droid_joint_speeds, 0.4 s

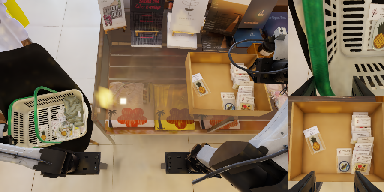R joints -41 79 91 -79 -19 -37, 252 -377 272, 49 0 -87, 0 -100 0, 44. L joints 79 166 97 -20 11 67, 107 639 -266, 19 -2 -98, 20 -98 6, 42. Camera -22 -9 752, 37 -4 -93, -1 -100 4

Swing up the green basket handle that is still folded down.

[0.00, 0.00, 0.00, 0.00, 0.00, 0.00, 0.54, 0.00, 0.17, 0.16, 0.02, 0.00, 0.00, 0.62]
